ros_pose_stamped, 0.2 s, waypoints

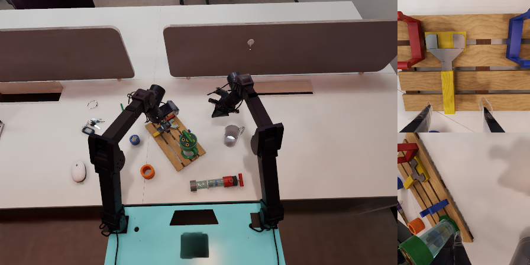R 439 -103 117, -9 59 -80, 1 -81 -59, 0. L 407 136 92, 9 -13 -99, -83 -56 0, 50. Camera -112 -27 968, 48 0 -88, -3 -100 -1
right_pose: {position: {x: 0.4394, y: -0.1027, z: 0.1167}, orientation: {x: -0.950, y: -0.017, z: 0.041, w: 0.310}}
right_gripper: {position: 0.0000}
left_pose: {position: {x: 0.4070, y: 0.1361, z: 0.0925}, orientation: {x: 0.880, y: -0.468, z: 0.071, w: 0.038}}
left_gripper: {position: 0.0502}

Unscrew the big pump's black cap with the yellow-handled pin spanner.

right_pose: {position: {x: 0.4395, y: -0.1028, z: 0.1169}, orientation: {x: -0.950, y: -0.017, z: 0.041, w: 0.309}}
left_pose: {position: {x: 0.4147, y: 0.1352, z: 0.0872}, orientation: {x: 0.875, y: -0.477, z: 0.069, w: 0.045}}
left_gripper: {position: 0.0498}
